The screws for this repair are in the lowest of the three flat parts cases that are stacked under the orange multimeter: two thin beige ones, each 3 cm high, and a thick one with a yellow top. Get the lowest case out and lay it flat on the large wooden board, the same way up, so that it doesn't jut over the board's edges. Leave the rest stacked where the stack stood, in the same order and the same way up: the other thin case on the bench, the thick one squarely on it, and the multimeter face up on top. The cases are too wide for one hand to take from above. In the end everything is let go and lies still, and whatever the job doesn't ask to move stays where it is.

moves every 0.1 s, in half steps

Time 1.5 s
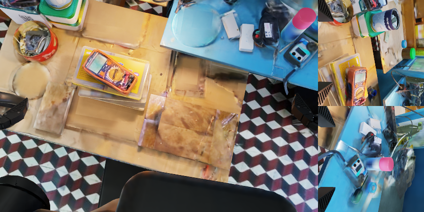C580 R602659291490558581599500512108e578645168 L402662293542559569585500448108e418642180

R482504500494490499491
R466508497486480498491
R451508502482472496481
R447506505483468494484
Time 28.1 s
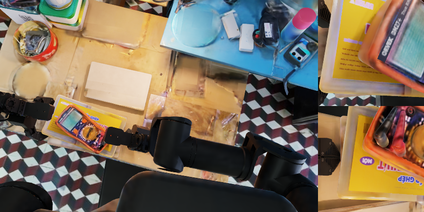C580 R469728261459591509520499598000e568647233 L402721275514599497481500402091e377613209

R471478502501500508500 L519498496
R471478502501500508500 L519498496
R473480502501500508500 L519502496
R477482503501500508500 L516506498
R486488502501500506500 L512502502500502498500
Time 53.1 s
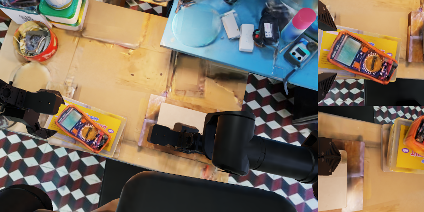C580 R501709260461592508521500598000e598637231 L421686274515599497481500402082e376608202

R476500501e486500514 L472510500
R477500505 L472510500
R478500499 L472508498
R476500499 L472510500500500500505
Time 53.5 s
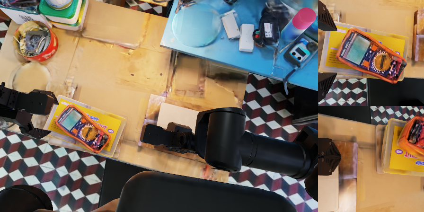C580 R496709260461592508521500598000e594638234 L416688274515599497481500402082e376608200

R476500499500500502500 L472512500500500500505
R474500501e484500514 L472512500
R478500501e484498516 L474510501
R476500501 L475512503
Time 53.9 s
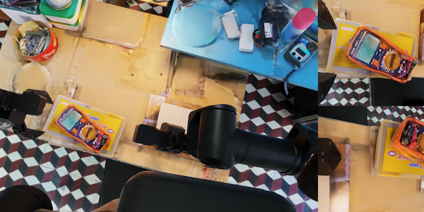C580 R491709260460591508521500598000e590639236 L410690274515599497481500402086e377607199

R476500501 L473512502
R476500497 L473512502
R478500499500500500500 L475512503
R486500500e496492518 L486508502
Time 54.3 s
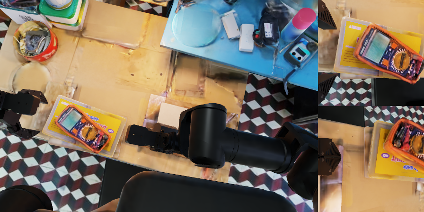C580 R486709260460591508520500598000e586640237 L406692275515599497481500402086e376607199

R488500502e497488520 L488506502500498502500
R489502505 L486508502
R484500502502498502500 L484510502
R484500498 L484508502
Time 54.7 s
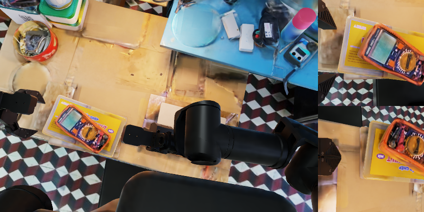C580 R483709260459591508520500598000e584639240 L403694275514599497482499402086e376607200

R488502500 L486508502
R490500501 L488506502
R492502499e494490517 L492506501
R494502499e497486520 L496504501
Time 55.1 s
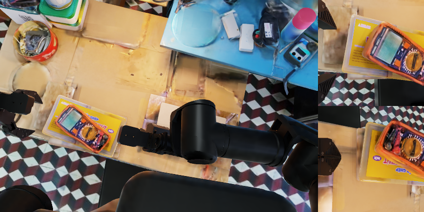C580 R481709260459591508520500598000e582639241 L400695275514599497482499402086e376607200

R497500504 L496502501
R494500501 L494502503
R492500499 L494504503
R494502499e496490514 L494504503
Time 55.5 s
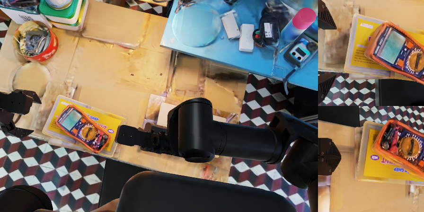C580 R479709260459591508520500598000e581638243 L399696275514599497482499402086e376607200

R494502499e498488518 L494504503
R496500503 L494502503
R494500501 L496502503
R494500499 L496504503
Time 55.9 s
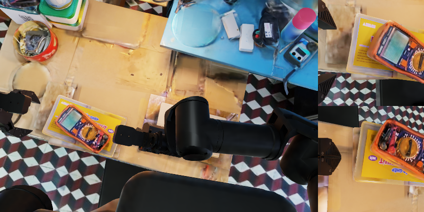C580 R478709260459591509520500598000e580637245 L397697276514599497482499402086e376607201

R494502499 L496504503
R494502499e496490514 L494504503
R494502499e498488514 L494502503
R496500503 L494502503
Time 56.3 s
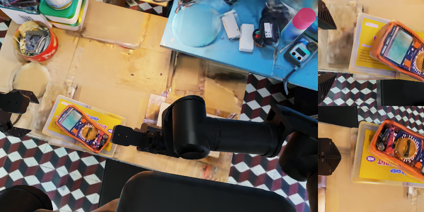C580 R477710260459591508520500598000e579636247 L396698276514599497482499402086e376607202

L497502504
hold
hold
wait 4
R496510499 L502512500
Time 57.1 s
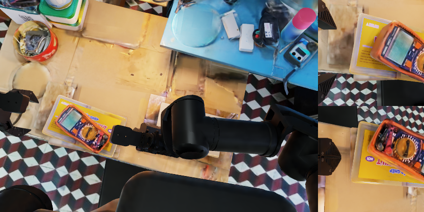C580 R476710260459591509520500598000e578636247 L396698276514599497482500402086e376607202

R494520499 L504524501
R492524497 L504528499
R494518497 L502522498
R492516497 L502522498
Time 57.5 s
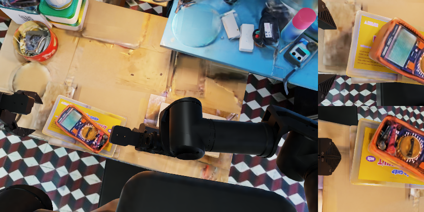C580 R475714260459591509520499598000e577636247 L397703276514599497482500402086e375607204

R492520499 L504526499
R492524497 L504528499
R492524497 L504528499
R490522497 L504528499500502502493
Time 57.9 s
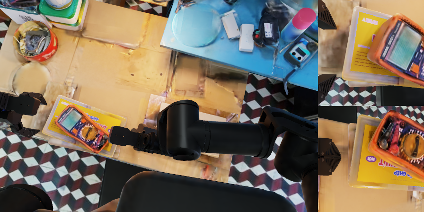C580 R474718261459591509520499598000e576637247 L398708277514599497481500402086e375608206

R492522497 L504530499500502502493
R492524499 L504530499500500500494
R492524497 L502528498
R492522497 L502526498
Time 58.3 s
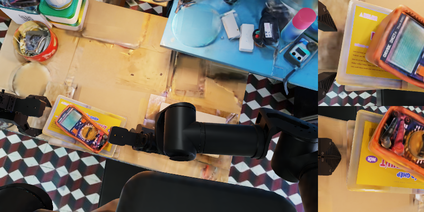C580 R472723261459591509520499598000e574638246 L399714276514599497481500402080e375609209

R492520497 L504524501
R492518497 L502524500
R494512497 L502516500
R496512497 L502514498500500500495
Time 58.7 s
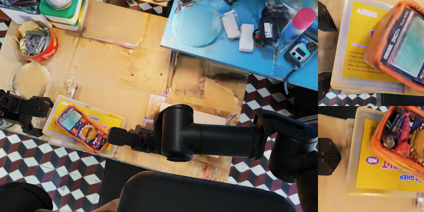C580 R471726261459591509520499598000e573638246 L400718277514599497481500402079e375609211

R494512499 L502516500500500500495
R496510497 L500512498
R490504499 L504506499
R488500500 L508504499
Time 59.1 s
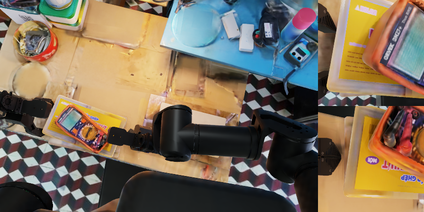C580 R470727261459591509520499598000e571639246 L401720276514599497482500402075e375610212

R486498500e491508491 L510502499
R490496501500498502500e495508489 L508500499
R488494500 L506500497
R490492503499500504500 L506502497
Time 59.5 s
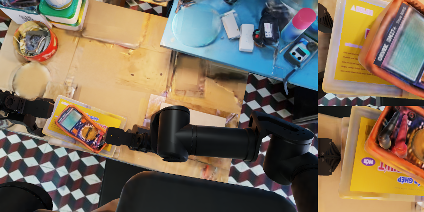C580 R469727261459591508519500598000e570640245 L402720276514599497481500402075e375610212

R488492502 L509502495
R485490504 L509500493498502498500
R483488504501502504500 L511500493
R479486503501502506500 L513500494
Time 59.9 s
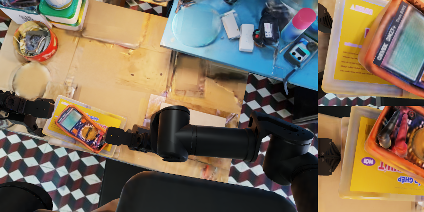C580 R469728261459591508519500598000e570640245 L402721276514599497481500402075e375610212

R477484505501500506500 L515500492
R475482505501500506500 L515500492
R473482506501500508500 L517500490499502494500
R471480506503500508500 L519500490499502494500
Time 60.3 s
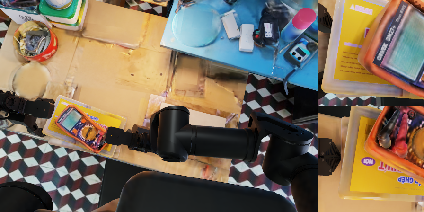C580 R469728261459591508519500598000e570640244 L402721276514599497481500402075e375610212

R469478506503500508500 L519500490499502494500
R467476508503500510500 L522500489497502494500
R465476507503500510500 L524500489497502494500
R465476507503500510500 L524500489
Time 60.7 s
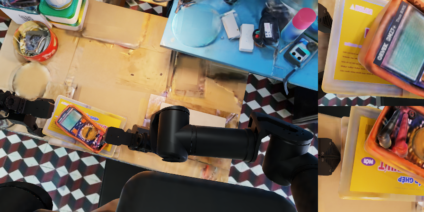C580 R469728261459591508519500598000e570640244 L402721276514599497481499402075e375610212

R465476507503500510500 L524500489
R465474507503500510500 L524500489
R465474507503500510500 L522500489
R465474507503500510500 L522500489
R465474507503500510500 L524500489
R465474507503500510500 L524500489
R465474507503500510500 L522500489
R465474507503500510500 L524500489
R465474507503500510500 L524500487499504494500
R465474507503500510500 L524500487499504494500
R465474507503500510500 L524500489499502494500
R465474507503500510500 L524500489499502494500
R465474507503500510500 L524498489499502494500
R465474507503500510500 L524498489499502494500
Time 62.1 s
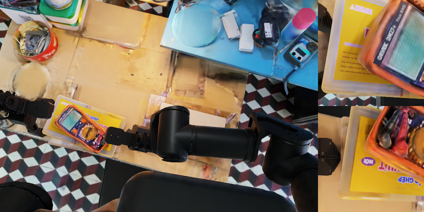C580 R469728261459591508519500598000e570640244 L402721276514599497481500402076e375610212

R465474507503500510500 L524500489499502496500
R465474507503500510500 L524500489499504496500
R465474507503500510500 L524500489497504494500
R465474507503500510500 L524498489497502494500
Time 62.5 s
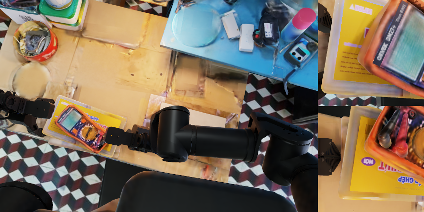C580 R469728261459591508519500598000e570640244 L402721276514599497480499402076e375610212

R465474507503500510500 L524498489499502494500
R465474507503500510500 L524498489499502494500
R465474507503500510500 L524498489499504494500
R465474507503500510500 L524498489499504494500
R465474507503500510500 L524498489499504494500
R458468509502500512500 L528496490499504494500
R452462510502500512500 L530494490499504494500
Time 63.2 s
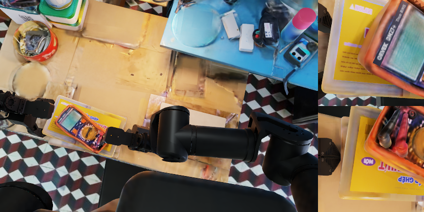C580 R469728261459591508519500598000e570640244 L402721276514599497481500402076e375610212

R452454512504500513500 L529488492499504494500
R452446514504500513500 L531484494499504492500
R455438520504500515500 L532480500499504492500
R460436527502500514500 L534480505497502492500
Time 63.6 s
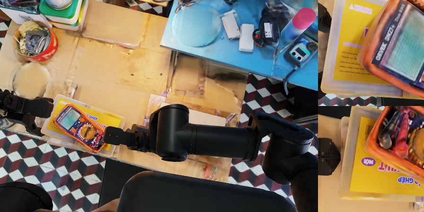C580 R469725261459591508519500598000e570639245 L402719277514599496480499402075e375610212

R465440534502502512500 L541482512497502490500
R467442538504502513500 L542484518499504490500
R467444534504500513500 L540488515499504492500
R464448529504500513500 L537490509499504492500
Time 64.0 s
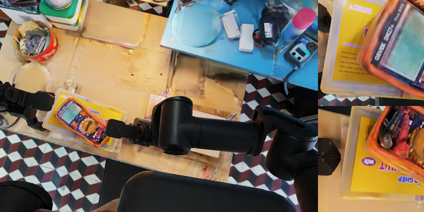C580 R471721266460591508520500598000e571637248 L404716281515599497480500402075e375610216

R463450531504500513500 L539490509499504492500
R467452534502500512500 L541492512497502492500
R469450538502500512500 L542492516497502492500
R467452536504500513500 L540492515499504490500
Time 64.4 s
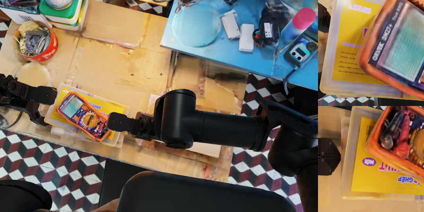C580 R473719270461592508520500598000e572635250 L406716286515599496480499402075e375610220

R467456534504500513500 L542492516499504490500
R469456534502500512500 L544492516499504492500
R471456538502500512500 L544492518499502492500
R467458538504500513500e499494508 L542492516499502490500
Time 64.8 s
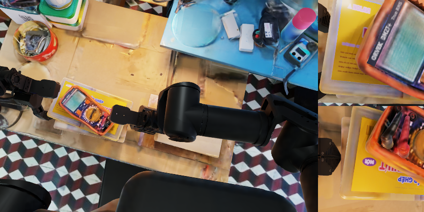C580 R476718275462592508519500598000e574633252 L409715290515599497480500402075e375611224

R467458536504500513500e499494506 L542494516497502490500
R467458534502500512500 L544494516497504490500
R471460536502498512500 L546494520499504490500
R469460536504498513500 L544492518499504490500
